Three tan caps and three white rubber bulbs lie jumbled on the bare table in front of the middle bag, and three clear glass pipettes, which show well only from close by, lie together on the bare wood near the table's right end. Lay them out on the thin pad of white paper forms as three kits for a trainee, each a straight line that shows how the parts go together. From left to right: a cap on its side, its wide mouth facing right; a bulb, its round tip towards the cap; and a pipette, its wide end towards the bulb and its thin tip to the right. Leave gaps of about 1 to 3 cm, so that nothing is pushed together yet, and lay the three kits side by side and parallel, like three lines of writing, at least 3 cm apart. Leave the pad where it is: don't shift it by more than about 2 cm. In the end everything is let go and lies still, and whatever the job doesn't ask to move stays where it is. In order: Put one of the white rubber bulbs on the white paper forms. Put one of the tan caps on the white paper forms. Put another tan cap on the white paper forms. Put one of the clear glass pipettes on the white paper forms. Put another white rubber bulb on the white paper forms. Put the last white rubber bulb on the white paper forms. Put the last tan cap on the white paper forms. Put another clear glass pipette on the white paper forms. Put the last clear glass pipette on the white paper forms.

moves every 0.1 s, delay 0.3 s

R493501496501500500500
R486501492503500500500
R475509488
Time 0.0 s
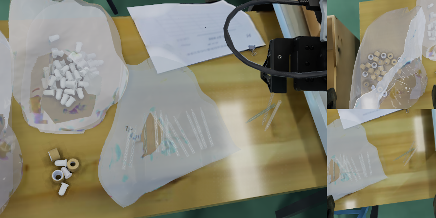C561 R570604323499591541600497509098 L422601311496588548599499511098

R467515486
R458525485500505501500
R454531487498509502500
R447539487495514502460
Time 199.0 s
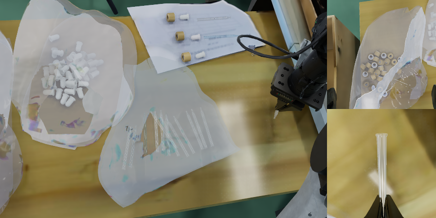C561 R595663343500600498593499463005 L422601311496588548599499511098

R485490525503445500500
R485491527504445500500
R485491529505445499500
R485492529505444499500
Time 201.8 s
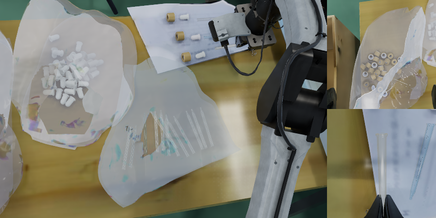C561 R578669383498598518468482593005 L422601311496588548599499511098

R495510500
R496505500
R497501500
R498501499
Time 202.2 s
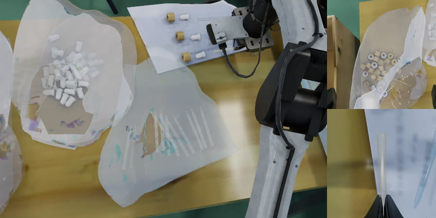C561 R578672383497599516467484593005 L422601311496588548599499511098

R498501499
R498500499
R498499499
hold
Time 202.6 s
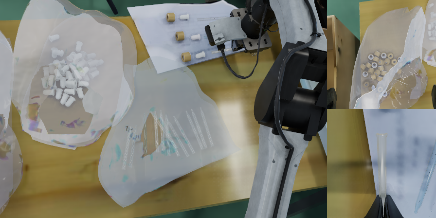C561 R577673383497599516467484593005 L422601311496588548599499511098

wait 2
R498499499
R498499500
R498498500
R498498500
R498498500
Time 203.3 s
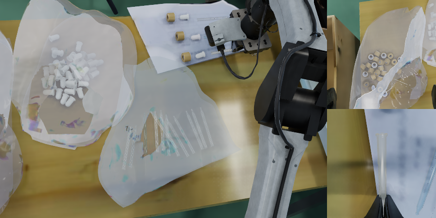C561 R577673383497599516467484593005 L422601311496588548599499511098

R499498500
R499498500
R499498500
R499498500
hold
R499498500
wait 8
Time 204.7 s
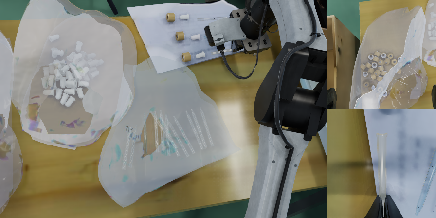C561 R577673383497599516467484593005 L422601311496588548599499511098

hold
hold
hold
hold
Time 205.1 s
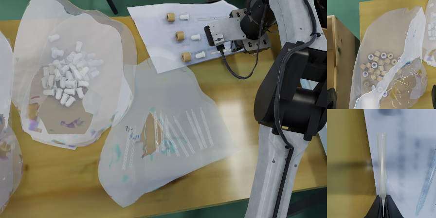C561 R577673383497599516467484593005 L422601311496588548599499511098

hold
hold
hold
hold
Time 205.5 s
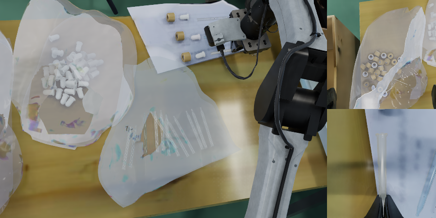C561 R577673383497599516467484593005 L422601311496588548599499511098

hold
R500499501500500500511
R500499501500500500511
R500500501500500500507
R500503499
